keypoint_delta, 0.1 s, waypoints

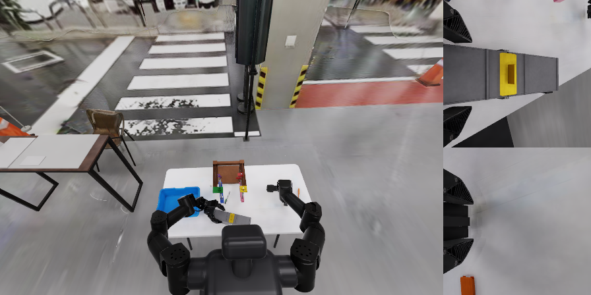R 456 1343 587, 25 97 -7, 25 0 97, 47. L -31 1329 474, 69 71 -17, -25 1 -97, 83. Camera 1376, -2 76 65, 100 3 0

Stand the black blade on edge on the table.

R499478501509500544487500460 L500501500499500496501498505
